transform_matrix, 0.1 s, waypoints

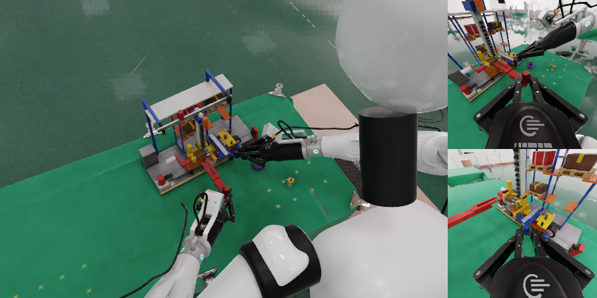R 527 -6 103, 57 70 -42, 78 -63 0, 15. L 383 106 153, 65 -66 -37, -71 -71 0, 16. Camera -133 351 1196, 52 -24 -82, -42 -91 0
right matrix: 0.267 0.776 0.571 0.527 0.330 -0.630 0.703 -0.006 0.906 0.001 -0.424 0.103; gripper: 0.015
left matrix: 0.264 -0.709 0.654 0.383 -0.264 -0.705 -0.658 0.106 0.928 0.001 -0.373 0.153; gripper: 0.016

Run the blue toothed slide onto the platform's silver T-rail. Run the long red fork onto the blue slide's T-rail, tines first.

right matrix: 0.271 0.778 0.567 0.531 0.329 -0.629 0.704 -0.004 0.904 -0.004 -0.426 0.103; gripper: 0.000
left matrix: 0.259 -0.713 0.652 0.383 -0.254 -0.702 -0.666 0.106 0.932 0.006 -0.362 0.153; gripper: 0.000
